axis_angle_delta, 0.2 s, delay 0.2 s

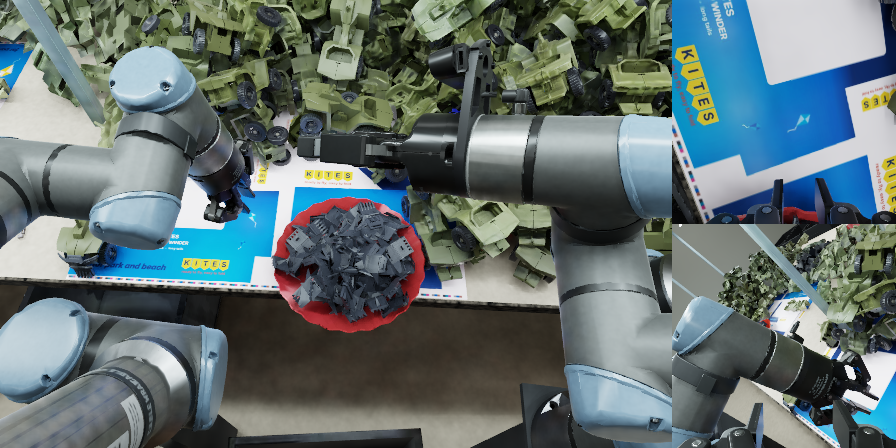R 213 49 353, 27 90 -35, 60 -44 -67, 52. L 287 191 122, 22 -9 -97, 96 -17 23, 25. Camera -118 -10 731, 53 7 -85, 12 -99 -1

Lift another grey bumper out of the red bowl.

right position: 0.0 0.0 0.0; rotation: 0.54 0.69 -0.48 0.1; gripper: 5.2
left position: -4.4 -6.9 0.0; rotation: 0.02 -0.26 -0.97 29.3; gripper: 2.5
